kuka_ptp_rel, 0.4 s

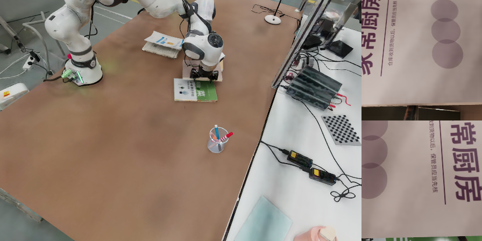R joints 6 37 14 -102 14 134 -109, 595 -266 50, -13 29 -95, 90 44 1, 88. L joints -45 48 -7 -94 -16 171 30, 511 -99 58, 23 -48 -85, -90 -44 1, 0. Camera 851 -1164 881, -22 56 -80, 89 46 8

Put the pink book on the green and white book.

R: PTP_REL {A1 -5.87, A2 -0.36, A3 -1.11, A4 0.19, A5 -1.02, A6 -3.24, A7 -7.54}
L: PTP_REL {A1 -8.05, A2 11.16, A3 6.87, A4 19.98, A5 1.92, A6 -6.79, A7 -10.06}
L: GRIP(0.1)
